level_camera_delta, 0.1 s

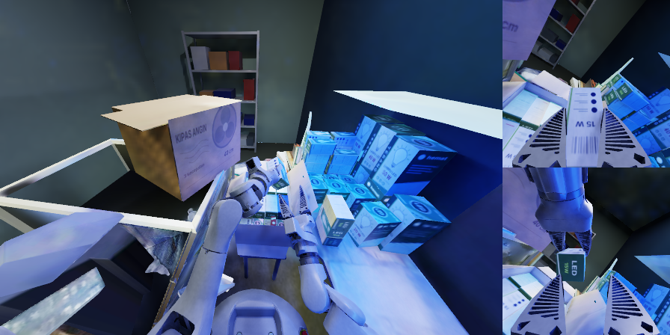R 174 456 447, -3 -18 98, 78 -62 -9, 90. L 111 422 571, 38 34 86, 79 -61 -10, 70. Base. Camera 716, 0 58 81, 100 0 0

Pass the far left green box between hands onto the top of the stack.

R496503501501500500502 L505496492500500497496 B500500500
